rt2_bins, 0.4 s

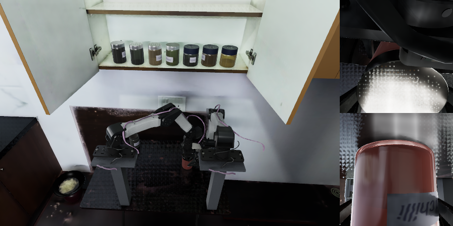R 285 -131 58, -8 81 -58, -100 -10 1, 78. L 283 -120 110, 1 -2 -100, -98 -21 -1, 77. Camera -650 -41 1141, 81 4 -58, 5 -100 0

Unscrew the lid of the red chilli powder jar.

0 128 129 128 126 129 130 0 127 128 128 128 128 123 153
